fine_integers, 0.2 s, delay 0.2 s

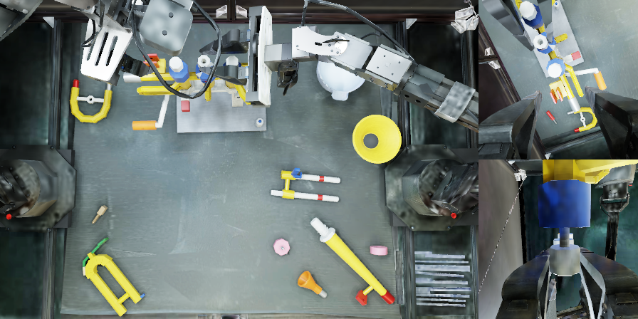R 214 41 286, 5 92 -40, -100 5 -2, 20. L 204 114 352, -4 -30 -95, -95 32 -6, 48. Camera 1 -5 857, 8 -2 -100, 0 -100 2
21355,4102,28580,-14708,15171,9357,2025,20435,11398,35200,16923,-23703,3335,4792

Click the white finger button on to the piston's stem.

21051,4252,25722,-15100,15412,9520,0,20435,11381,35220,16903,-23728,3335,4868
